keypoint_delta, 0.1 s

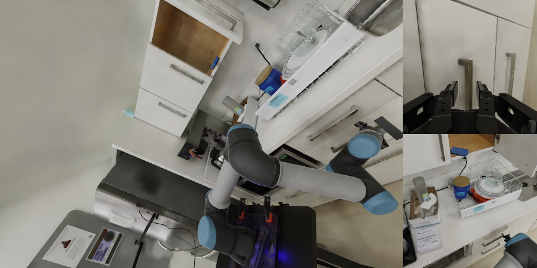R 132 779 669, 31 70 64, -31 71 -63, 29. Camera 551, -31 16 94, 45 89 0

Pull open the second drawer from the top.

R501503500501497503498503497
